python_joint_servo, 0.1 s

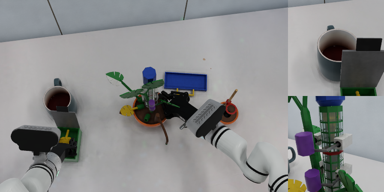R joints 15 113 -123 -52 -17 -20 40, 461 -71 64, 73 57 -37, 62 -79 0, 5. L joints -11 -89 135 110 -10 -58 -53, 357 208 69, 56 -11 -82, -18 -98 1, 33. Camera 102 23 1030, 35 -4 -94, -11 -99 0
right.servo_j([0.270, 1.972, -2.142, -0.904, -0.298, -0.350, 0.692])
right.gripper.move(0.005)
left.servo_j([-0.187, -1.559, 2.361, 1.927, -0.172, -1.020, -0.920])
left.gripper.move(0.033)

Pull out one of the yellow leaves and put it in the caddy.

right.gripper.move(0.000)
left.servo_j([-0.172, -1.567, 2.366, 1.909, -0.155, -0.989, -0.920])
left.gripper.move(0.046)
